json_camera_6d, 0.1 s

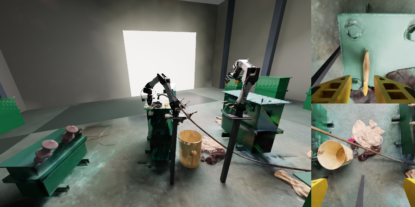R 867 -235 1271, 0 71 70, 100 3 -2, 94. L -75 20 1376, -3 96 29, 0 -29 96, 27. Camera 457, 0 -96 -30
{"right": {"position": [0.867, -0.235, 1.271], "rotation": [0.035, -0.702, 0.711, 0.999, 0.026, -0.024], "gripper": 0.094}, "left": {"position": [-0.075, 0.020, 1.376], "rotation": [-1.000, -0.029, -0.004, 0.004, -0.290, 0.957], "gripper": 0.027}}

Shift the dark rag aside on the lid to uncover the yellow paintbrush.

{"right": {"position": [0.867, -0.235, 1.271], "rotation": [0.035, -0.703, 0.710, 0.999, 0.026, -0.023], "gripper": 0.094}, "left": {"position": [-0.067, 0.039, 1.383], "rotation": [-1.000, 0.007, 0.025, 0.022, -0.275, 0.961], "gripper": 0.026}}
